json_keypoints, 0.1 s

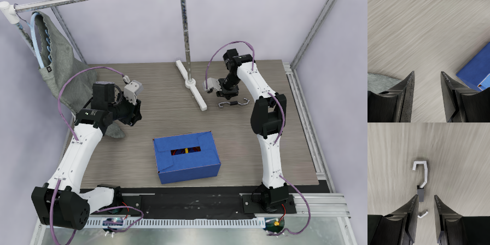R 485 -178 77, 9 27 -96, 97 20 14, 22. L 302 211 210, 62 -45 -65, -58 -81 0, 36. Camera -175 17 950, 51 1 -86, -1 -100 -2
{"right": {"points": [474.4, -210.7, 192.3, 464.1, -182.7, 74.2, 505.3, -174.3, 80.2]}, "left": {"points": [227.5, 264.6, 288.3, 285.4, 188.5, 210.6, 317.8, 233.9, 210.3]}}

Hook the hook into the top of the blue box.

{"right": {"points": [480.8, -214.3, 185.2, 472.1, -185.3, 67.1, 513.5, -177.0, 73.9]}, "left": {"points": [227.3, 264.4, 288.4, 285.2, 188.4, 210.6, 317.6, 233.8, 210.4]}}
